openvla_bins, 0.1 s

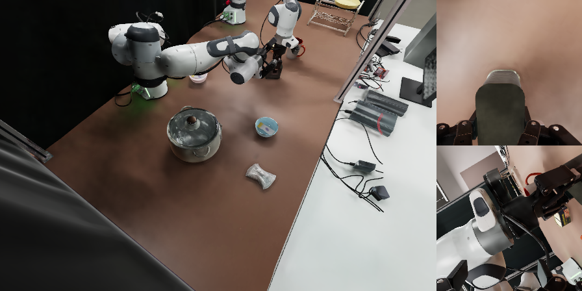R 278 -542 1058, 55 -69 47, -42 26 87, 88. L 359 -492 1255, -1 56 83, -1 83 -56, 53. Camera 857, 0 -54 -84

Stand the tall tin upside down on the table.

128 128 128 128 128 128 255 129 128 129 128 128 128 36
